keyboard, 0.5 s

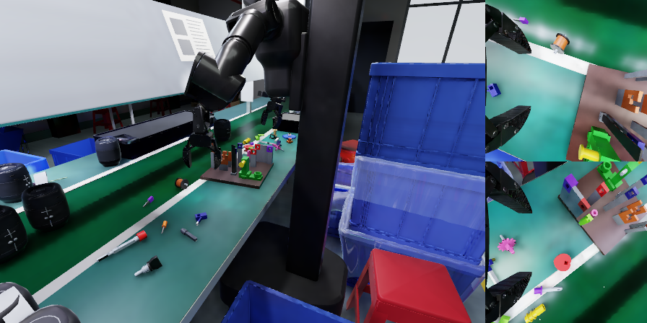R 150 377 1414, -26 95 -16, -49 0 87, 105. L -160 411 913, -4 100 4, 99 4 -10, 97. Camera 533, 0 38 92, 100 0 0

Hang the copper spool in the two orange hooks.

L> a65 f34 w39 k21 e18 j5
